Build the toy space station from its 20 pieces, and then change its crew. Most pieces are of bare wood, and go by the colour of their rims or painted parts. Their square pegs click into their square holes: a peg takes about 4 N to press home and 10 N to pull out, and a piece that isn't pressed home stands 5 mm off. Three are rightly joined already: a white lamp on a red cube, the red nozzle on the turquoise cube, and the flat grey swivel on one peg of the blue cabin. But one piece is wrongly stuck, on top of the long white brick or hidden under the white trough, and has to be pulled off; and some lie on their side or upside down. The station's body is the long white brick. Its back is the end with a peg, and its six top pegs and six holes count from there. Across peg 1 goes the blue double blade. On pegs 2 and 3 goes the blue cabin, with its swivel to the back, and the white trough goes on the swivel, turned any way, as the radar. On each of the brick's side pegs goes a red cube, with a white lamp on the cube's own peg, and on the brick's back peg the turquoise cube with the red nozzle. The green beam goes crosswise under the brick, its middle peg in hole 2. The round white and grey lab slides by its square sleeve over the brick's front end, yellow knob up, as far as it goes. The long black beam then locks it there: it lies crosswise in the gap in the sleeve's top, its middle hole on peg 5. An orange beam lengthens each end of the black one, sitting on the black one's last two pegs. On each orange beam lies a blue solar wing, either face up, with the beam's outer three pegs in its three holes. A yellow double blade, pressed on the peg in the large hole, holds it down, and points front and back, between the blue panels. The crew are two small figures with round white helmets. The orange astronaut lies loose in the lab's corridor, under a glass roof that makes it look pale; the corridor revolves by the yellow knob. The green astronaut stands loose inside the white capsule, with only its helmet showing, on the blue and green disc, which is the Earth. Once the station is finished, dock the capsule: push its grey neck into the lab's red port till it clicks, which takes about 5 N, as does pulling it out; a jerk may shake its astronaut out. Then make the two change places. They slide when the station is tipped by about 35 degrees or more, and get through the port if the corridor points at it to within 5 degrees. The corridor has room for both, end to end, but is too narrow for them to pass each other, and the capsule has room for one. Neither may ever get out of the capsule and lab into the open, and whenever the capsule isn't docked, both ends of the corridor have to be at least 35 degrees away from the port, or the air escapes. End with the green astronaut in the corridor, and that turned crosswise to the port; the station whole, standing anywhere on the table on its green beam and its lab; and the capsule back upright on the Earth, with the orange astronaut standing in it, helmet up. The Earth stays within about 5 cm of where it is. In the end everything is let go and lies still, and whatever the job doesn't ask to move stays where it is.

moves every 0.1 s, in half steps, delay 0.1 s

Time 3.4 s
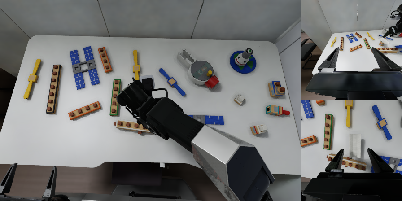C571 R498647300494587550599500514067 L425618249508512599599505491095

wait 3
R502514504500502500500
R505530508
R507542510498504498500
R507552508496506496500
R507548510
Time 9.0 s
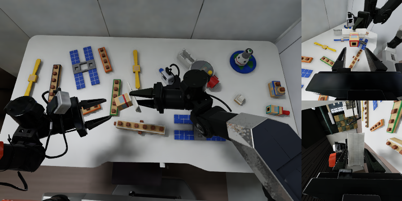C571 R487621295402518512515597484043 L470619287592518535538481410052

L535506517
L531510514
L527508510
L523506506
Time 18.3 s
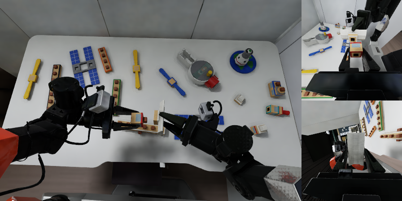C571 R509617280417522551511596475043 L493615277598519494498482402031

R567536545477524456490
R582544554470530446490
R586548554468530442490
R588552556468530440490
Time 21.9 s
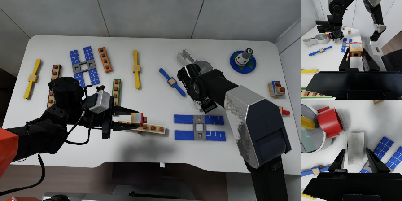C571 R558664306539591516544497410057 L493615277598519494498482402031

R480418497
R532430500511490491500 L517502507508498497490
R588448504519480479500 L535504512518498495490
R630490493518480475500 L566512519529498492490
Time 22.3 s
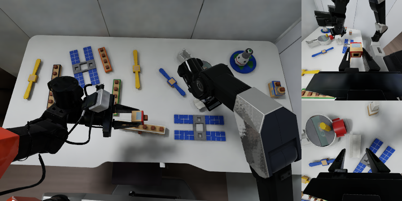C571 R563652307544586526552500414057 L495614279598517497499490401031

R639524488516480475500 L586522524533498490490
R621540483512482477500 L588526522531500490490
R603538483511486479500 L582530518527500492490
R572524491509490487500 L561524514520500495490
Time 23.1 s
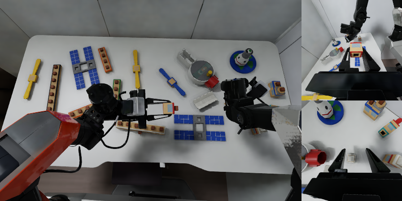C571 R592659305553572545566498425057 L515618286600507504503520402031

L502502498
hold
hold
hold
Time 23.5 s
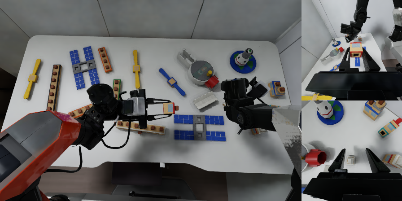C571 R592659305553571545566499425057 L516618285600507504503519402031

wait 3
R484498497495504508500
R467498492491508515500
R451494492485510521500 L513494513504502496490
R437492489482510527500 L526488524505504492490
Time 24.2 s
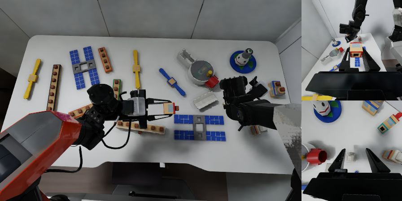C571 R588659303549579537561499421057 L516617286600506504503520402031

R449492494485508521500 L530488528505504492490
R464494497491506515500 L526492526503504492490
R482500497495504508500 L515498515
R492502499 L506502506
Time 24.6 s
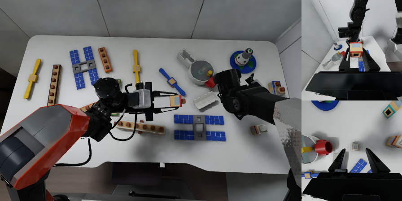C571 R581657302542586529557500418057 L521615291600501502502523403031

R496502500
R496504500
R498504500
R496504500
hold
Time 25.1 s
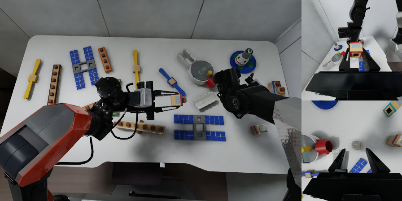C571 R581657302541586529557500418057 L521615291600501502502522403031

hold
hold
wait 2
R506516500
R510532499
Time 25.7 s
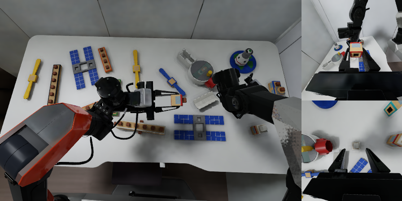C571 R580658302541586530557501418057 L521615291600501502502522403031

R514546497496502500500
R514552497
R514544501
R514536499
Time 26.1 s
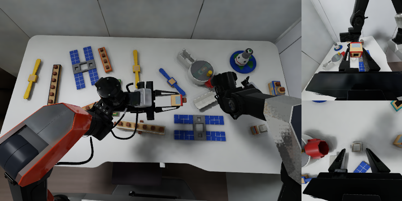C571 R582667303541587528557500418057 L521615291600501502502522403031

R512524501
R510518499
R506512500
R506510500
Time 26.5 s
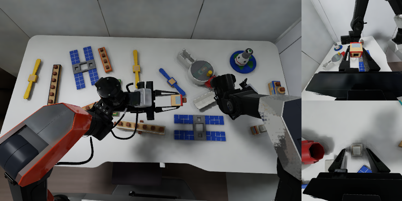C571 R582670303541587528557500418057 L521615291600501502502522403031

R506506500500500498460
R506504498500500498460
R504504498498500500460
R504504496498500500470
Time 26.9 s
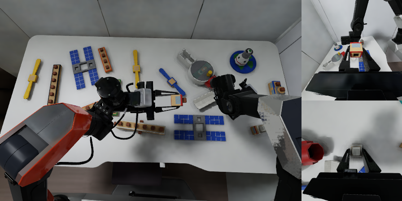C571 R583670303541587529557500418031 L521615291600501502502522403031

R504504498498500500471
R504504498498500500471
R504504498
R504502498
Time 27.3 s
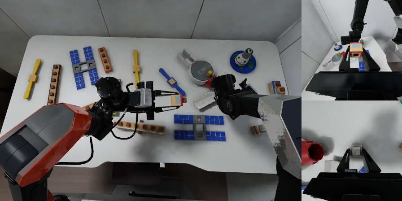C571 R583670303541587528557500418031 L521615291600501502502522403031

R504502498
hold
hold
hold
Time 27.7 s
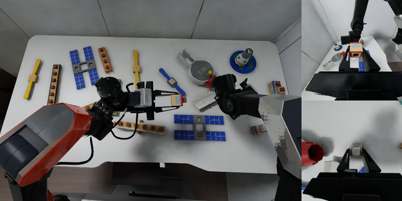C571 R583670304541587528557500418031 L521615291600501502502522403031

hold
R500478504502500500490
R501454508
R488420505501504514490
R473392510504508530490
R450368504504514552490
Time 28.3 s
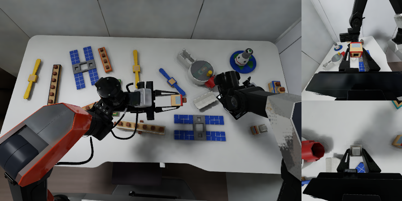C571 R581661301533592523555501416031 L521615291600501502502522403031

R431360495499520566490
R421358488497522570490
R415364486497520572490
R406372481495520573490
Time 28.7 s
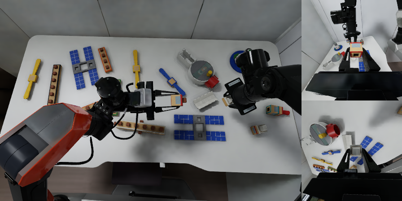C571 R565638297486598514536518408031 L521615291600501502502522403031

R404380477495520571490
R396394475495518569490
R392404474495516567490
R402430479498512554490
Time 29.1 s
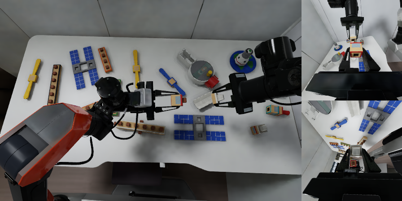C571 R545618293441580513508522403031 L521615291600501502502522403031

R410454482499508542490
R435480487502502522490
R453494491504496506490
R474494496
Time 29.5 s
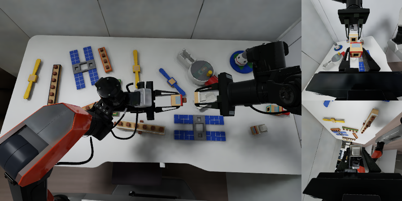C571 R531614291428568515500522402031 L521615291600501502502522403031

R488490497
R496490498
R498492498
R498492498
R498490498
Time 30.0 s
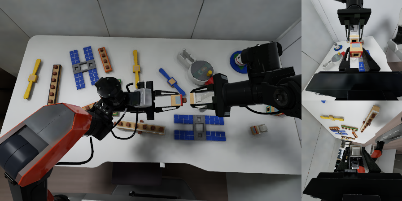C571 R530614291428568514501522402031 L521615291600501502502522403031

R496492498
R498492500
R498496500
hold
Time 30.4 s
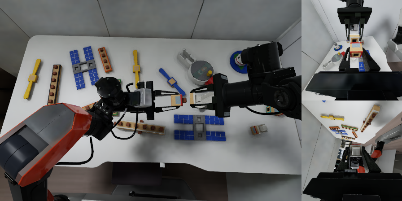C571 R530613291428568515501523403031 L521615291600501502502522403031

hold
R496504498498500500490
R492510497
R492510497
R492508497498502498490
R494506498
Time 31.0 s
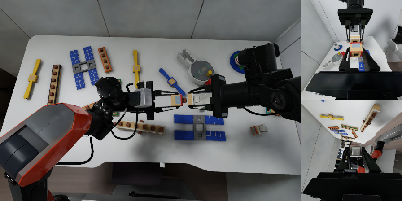C571 R528615291428568515501522402031 L521615291600501502502522403031

R494504498
R496506498
R494502500
R494502502
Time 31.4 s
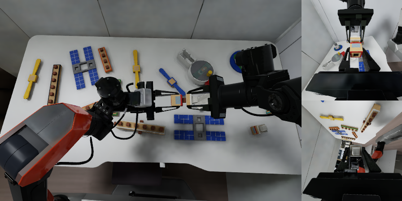C571 R527615290428568515500522403031 L521615291600501502502522403031

R494502502
R492502499
R494502498
R496502500
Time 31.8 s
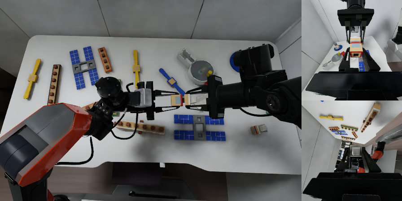C571 R526615291429568515500522402031 L521615291600501502502522403031

hold
hold
R492502501
R486504501498498502490
R484504501
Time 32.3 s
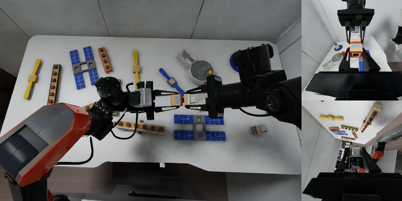C571 R526615291429569516500522403031 L521615291600501502502522403031

R486506499
R486504499498496504490
R488502499
R490502499
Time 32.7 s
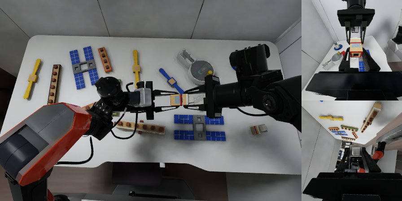C571 R525616291429569515500521402031 L521616291600501503502522402031

R490500499
R490500499
R490500499
R492500499 L502498498
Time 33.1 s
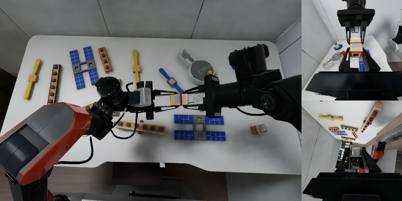C571 R525616291428568515500521402031 L521616291600501503502522402031

R492500499 L502498496
R492498497 L504500496
R492498497 L504500496
R494498496 L504498496
R494498496 L504498496
R494498498 L504498496
R496500498
R496500498
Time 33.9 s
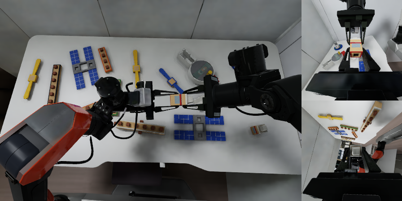C571 R525616291428568514501521402030 L521616291600501502502522402031

R496500498
R496500498
R496500498
R496500498
R496500498
R496500498
R496500498
R496500498
R504496500502500500490
R512492499502502498490
R510492499 L502500498500500500514
R508496501 L500500500500500500514
R506496504 L498502502500500502512
R510498505 L493504509
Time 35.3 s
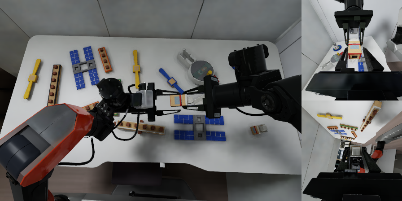C571 R524616291428568514501521402030 L522616289600501501500522403043

R512500505 L493504511
R512500503 L495502508
R510500501 L496502504
R506500502 L478500504
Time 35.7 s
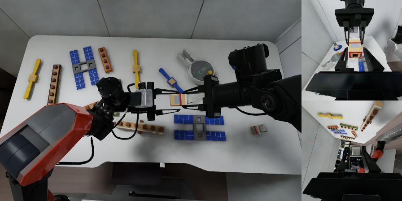C571 R524615291427567514501522402030 L522616290600501502501522402043

R504500502 L458500505
R504502502 L438498506
L430496505
L440500502501496508500
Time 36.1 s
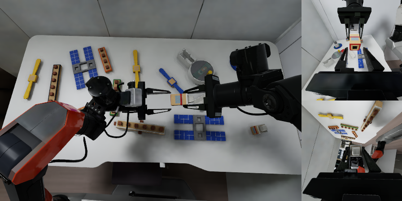C571 R525615291428567515501522402030 L512617291600502501500521402043

L452506501499496516500
L447520492497500536500
L435534491496500554500
L427546487495500571510
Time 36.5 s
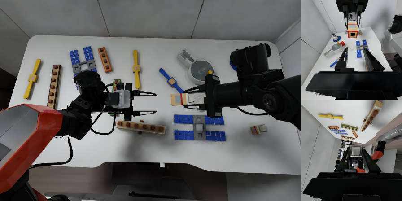C571 R525615291428568515501522402030 L503623290598522501497520402043

L416564482494500585510
L412584470491502597506
L409598462490504607500
L413602460488506605500
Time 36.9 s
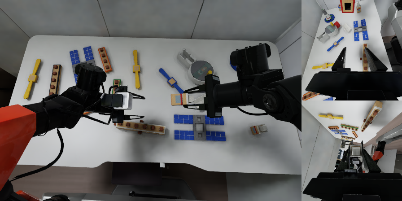C571 R525615291428568515501522402030 L491636290578563504492515401053

L429596461487508595500
L462570473489506565500
L477562484491504547500
L483546487494502532500
